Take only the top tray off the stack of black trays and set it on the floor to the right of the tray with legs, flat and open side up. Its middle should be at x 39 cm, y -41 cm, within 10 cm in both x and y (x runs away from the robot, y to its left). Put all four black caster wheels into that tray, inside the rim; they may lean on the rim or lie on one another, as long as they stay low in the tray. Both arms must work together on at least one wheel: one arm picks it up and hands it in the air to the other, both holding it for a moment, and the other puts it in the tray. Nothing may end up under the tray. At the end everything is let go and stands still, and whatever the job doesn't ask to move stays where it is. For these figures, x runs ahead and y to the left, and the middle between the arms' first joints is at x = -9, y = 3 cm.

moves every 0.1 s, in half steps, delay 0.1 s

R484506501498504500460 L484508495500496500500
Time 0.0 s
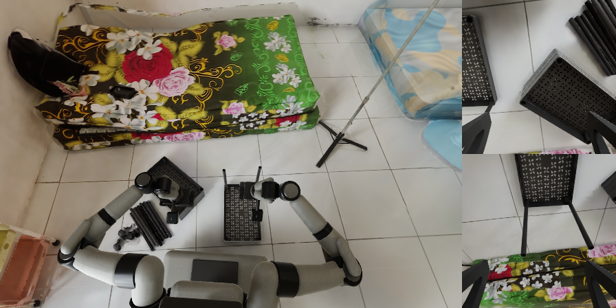C561 R530741341500595531400498506090e590704266 L451759333501600499400501504089e388700275

R466514498496506502460 L461516490500490502500
R430528500494512502469e476516535 L419534481500478504500
R402536499492518502489e463522552 L386548472500468504500e470428432
R384536502492520504500 L364558464496464506500e478414427
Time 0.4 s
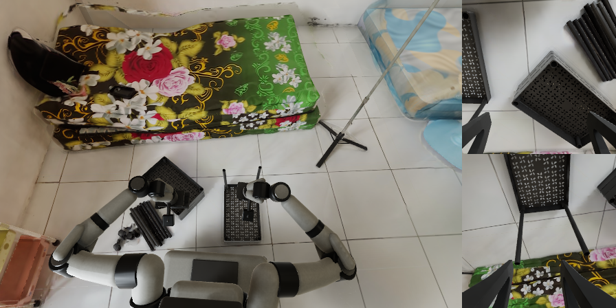C561 R517747340501597525401498514044e585708272 L440763331503600501400504492089e385694269

R384538508492522504500 L360558462496464506500
R382550507490522507500e432530566 L362558462498462504500
R384556506490522505500e425520562 L359560458496462506500
R391554516492522504500 L359560456496458506500
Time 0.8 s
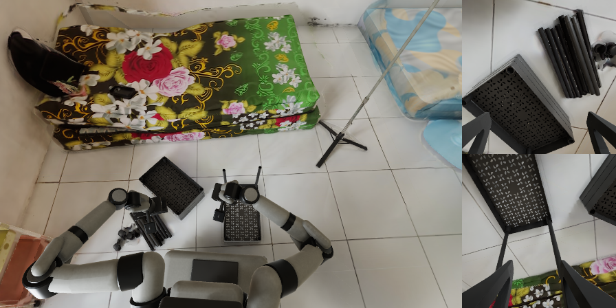C561 R496758341504598518405498531044e572716284 L415774325503600501405503468089e383682259

R387560516490522507500 L366562459498456504500
R391572514490522507500e410526547 L368568459496460504500
R396582510488522507500e408516541 L372572463496466504500
R401580522490522507500 L386574466498470504500
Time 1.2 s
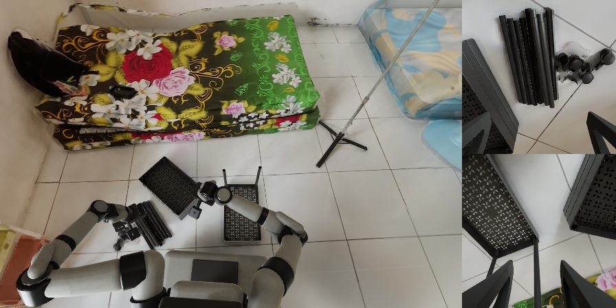C561 R475774343504599509411499545044e554722294 L390787320502600502418502443089e383680256

R403576529492524506500 L398574466498474502500
R409582517490520507500e403518521 L424564472498478500500
R418584511490516507500e407508515 L443556477496482500500
R439564515492514504500 L465538486498488500500
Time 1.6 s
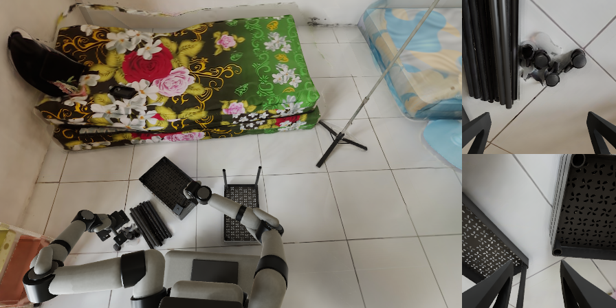C561 R459791348503600503419501558044e536726298 L373799314501600500429501429089e382685258

R447546517494514506500 L476522493500492500500
R460532508496510504500 L488508497
R474522501498506504500e468492504 L492502498
R486510503e486488505 L494500498
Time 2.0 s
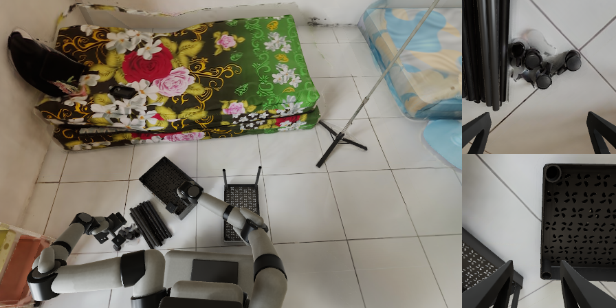C561 R452798351500600500423500564044e526727299 L370802314501600500431501427089e381689258

R496502504 L496500498
L496500498
L496502498
L496500498
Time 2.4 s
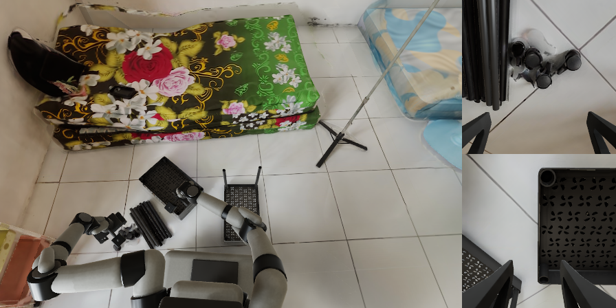C561 R451798351500600500423500564044e525726299 L370802314501600500432501427089e381689258

hold
hold
hold
R502518504
R506538508
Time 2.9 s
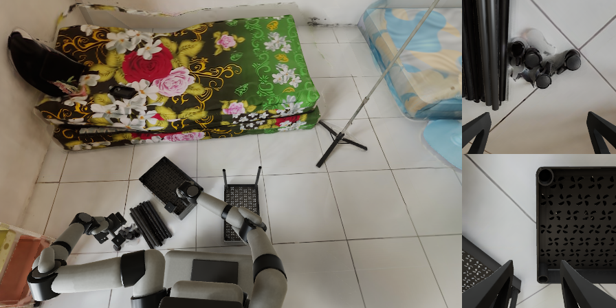C561 R451799352499600501424499565044e524727299 L370802314501600500432501427089e381689258

R513566509
R512586507
R506586504
R498574498
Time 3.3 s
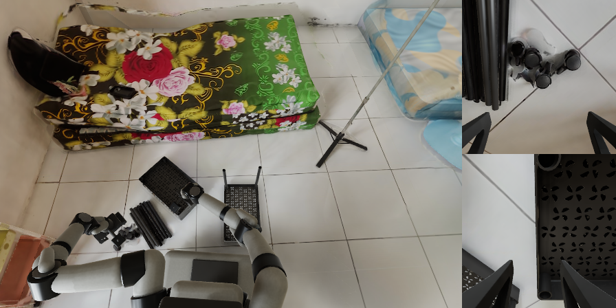C561 R456815355501600501424500565044e518729298 L370802314501600500432501427089e381689258

R488554495
R488542493
R487528491
R489518491
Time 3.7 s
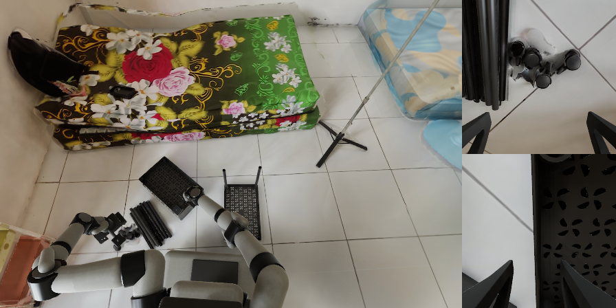C561 R455824355501600501424500565044e511729297 L370802314501600501432501427089e381689258

R492508494
R496504494
R498504494
R498504494
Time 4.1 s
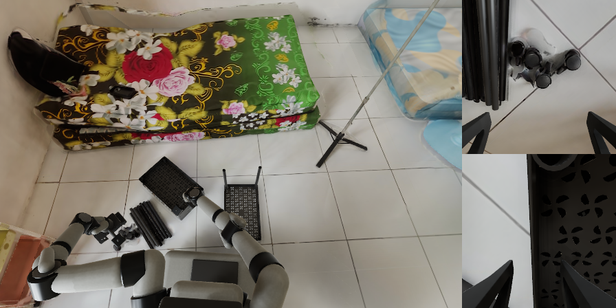C561 R454824355500600501424499565044e509729297 L370802314501600501432501427089e381689258

R498502494
R498502496
R498502496
hold
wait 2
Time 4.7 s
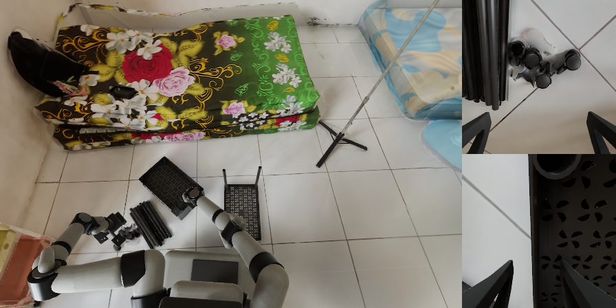C561 R454825355500600501424499565044e509729297 L370802314501600501432501427089e381689258

hold
R500500500500500498460 L500500500500500500460
R500500500500500498460 L500500500500500500460
R500500498500500500472 L500500500500500500471
R500500500500500500492 L500500500500500500492
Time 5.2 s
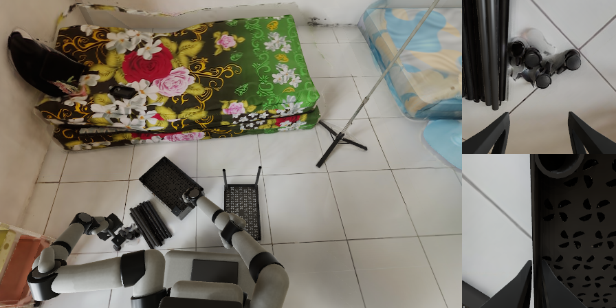C561 R454825354500600500424500564002e509729297 L370802314501600501432501427044e381689258

hold
hold
hold
R500488500
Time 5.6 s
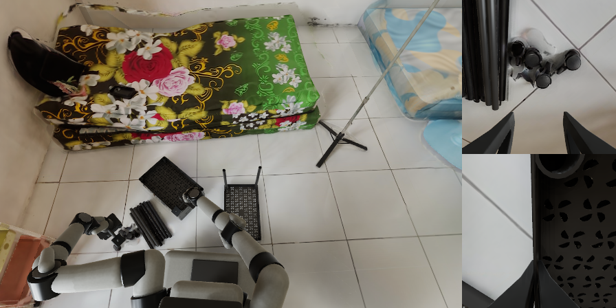C561 R454825355500600501424500565003e510729297 L370802314501600501432501427045e381689258

R500478500
R506448502
R520426507502504498499
R542402504502510498499
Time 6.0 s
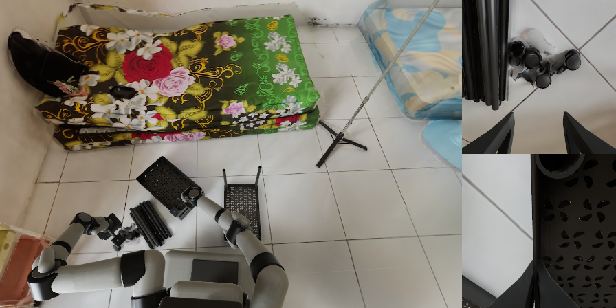C561 R453816353499600500423499564003e518728298 L370802314501600501432501427045e381689258

R560390501502516498499
R572382498502516496499
R574382496502516496499
R576382492502516496499
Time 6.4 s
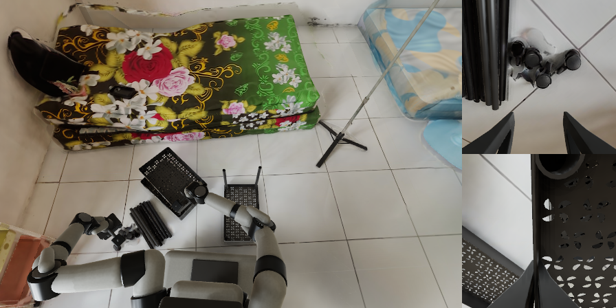C561 R463792351499600500430499572003e537721299 L370802314501600501432501427045e381689258

R578384490502516498499
R591396487500516498499
R605404486502516498499e591408475
R623424481502520496499e596404461
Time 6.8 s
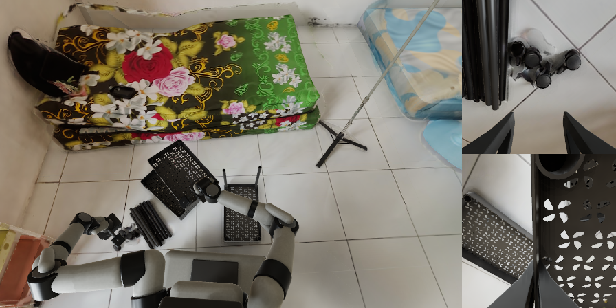C561 R479772346499600498437501578003e555709296 L370802314501600501432501427045e381689258

R631436483504520496499
R635462476504520498499
R639478474502522500499
R641488474502522500499
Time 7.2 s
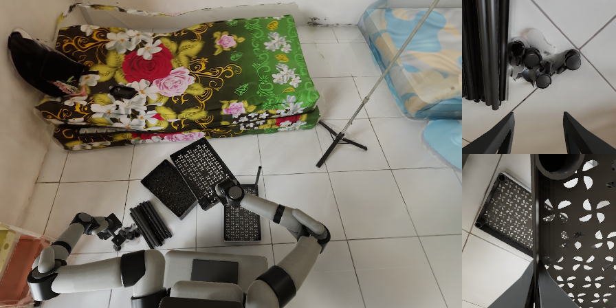C561 R504764339500600498447502584003e572695284 L370802314501600501432501427045e381689258

R641492474504518500499e569442406
R638498468502516500499e557442403
R640496468502516498499
R638494468502516498499
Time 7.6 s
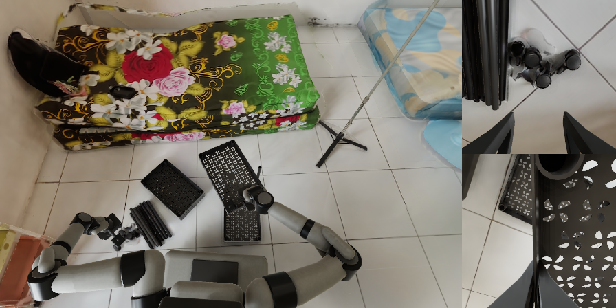C561 R531763333500600499456501590003e585685266 L370802314501600501432501427045e381689258

R636494466502516500499
R636494466502516500499
R636496466502516498499
R640496468502518498499 L496508494500504500500
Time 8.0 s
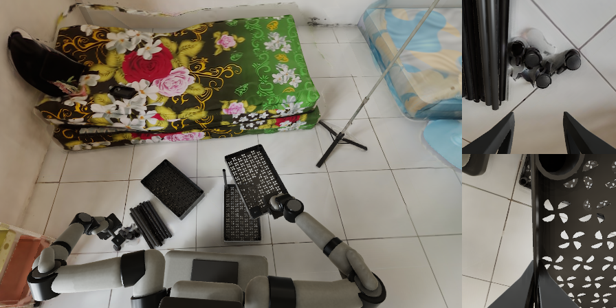C561 R557763325500600499464501593003e589676249 L370802314501600501432501427045e381689258

R640496468502518500499 L491514486500506500500
R636508468502520500499 L478530469498512500500
R632520467502522498499 L474542457498516500500
R618552467502520500499 L469552452498518500500
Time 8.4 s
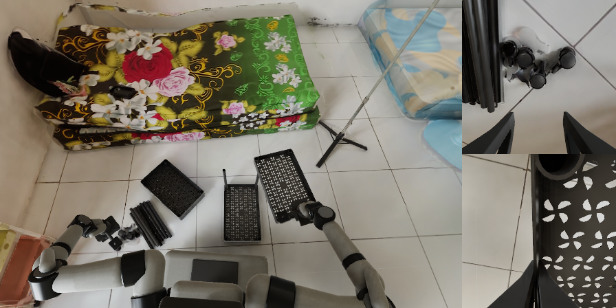C561 R584765319501600499477501597003e589672241 L365806310499600501427500432045e381692258

R604574470502520500499 L475558451498522498500
R577604476500518500499 L482560463498514498500
R549622485500514500499 L490564472498506498500
R516636493498512502499 L501556486
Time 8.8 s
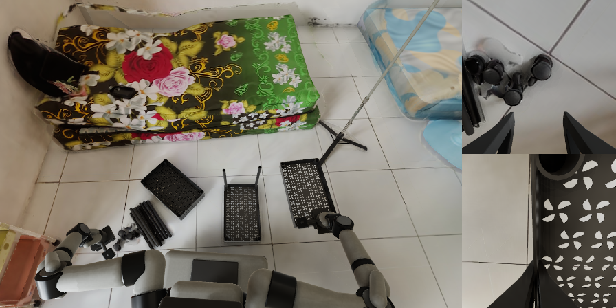C561 R602782315501600501490499599003e590678244 L359817303499600501420500440045e380699258

R502640496498514502499 L506548492
R496640500500514500499 L506532496
R498640500500514500499 L506520498
R496630504502512500499 L504510498
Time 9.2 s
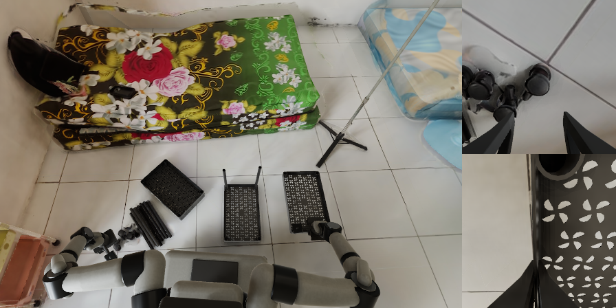C561 R602811313500600499500501600003e592695253 L359824302500600501420500440045e381706258

R496624504502512500499 L504504500
R496606504502508500499e489594519 L504502500
R496592502e487586513
R496574496 L504502500
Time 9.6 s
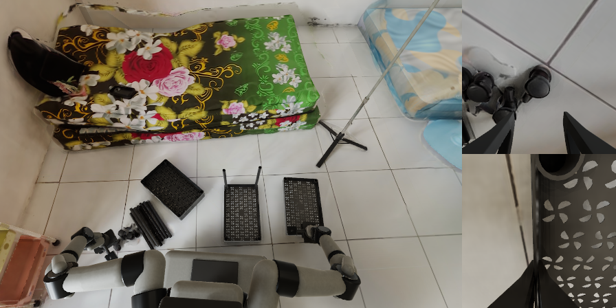C561 R602832314500600500505500600003e589713259 L359825302500600501420500440045e381707258

R500560498
R496538504
R495522510
R500508508
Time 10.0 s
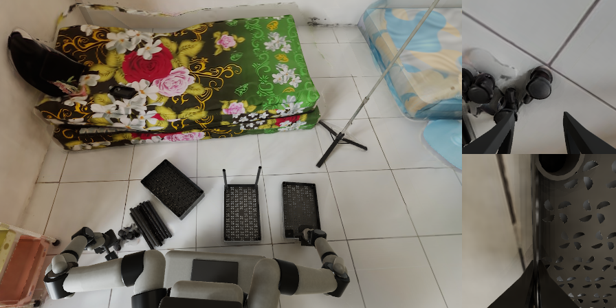C561 R602841313500600499506501600003e587721260 L360825302500600501420500440045e381707258

R500502504
hold
hold
hold
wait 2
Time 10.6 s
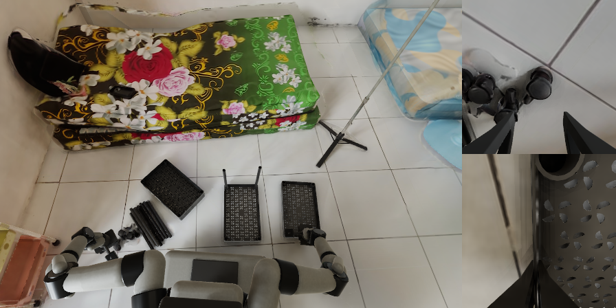C561 R602842314500600500506500600003e587722260 L360825302500600501420501440045e381708258

hold
R502500502500500500540 L500514498
R502500502500500500540 L502528498
R502498502500500500540 L506550494
R500500500500500500523 L510564491
